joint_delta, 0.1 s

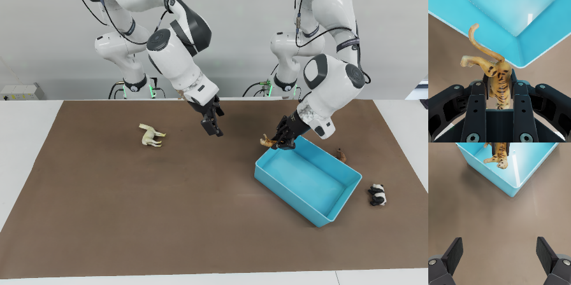R joints 24 8 7 -103 27 126 -64, 529 16 260, 5 49 -87, 99 -10 0, 88. L joints -9 4 -6 -114 -26 118 -83, 550 211 180, -4 -39 -92, 99 -12 0, 27. Camera 1054 -41 883, -59 4 -81, 3 100 2

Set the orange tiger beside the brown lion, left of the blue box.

R498484498484495500500500 L527471524463487482566473
